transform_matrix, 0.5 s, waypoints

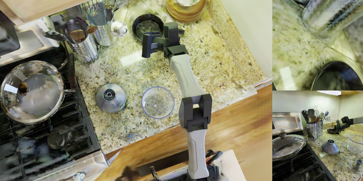R 665 -30 25, 65 55 -52, 74 -32 59, 44. Camera 246 165 903, 22 -7 -97, -33 -94 0
matrix: -0.162 0.743 0.650 0.665 0.771 -0.316 0.553 -0.030 0.616 0.590 -0.522 0.025; gripper: 0.044

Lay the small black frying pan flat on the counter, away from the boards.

matrix: -0.139 0.754 0.642 0.662 0.768 -0.327 0.551 -0.030 0.625 0.569 -0.534 0.016; gripper: 0.000
